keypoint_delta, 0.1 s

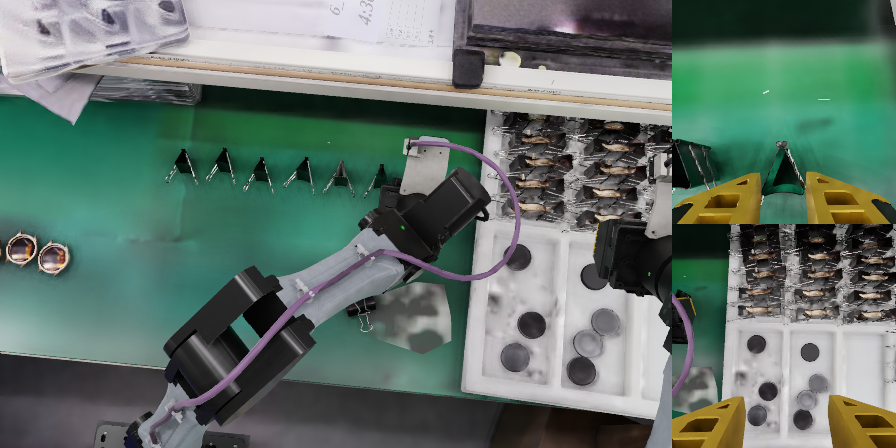R 307 732 188, 6 86 50, 100 -1 -10, 38. L 115 1000 334, 10 75 66, 99 -2 -14, 19. Camera 1046, 0 96 27, 100 0 0

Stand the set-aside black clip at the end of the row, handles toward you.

R500500500496500501504500500 L502510503480502501517501495
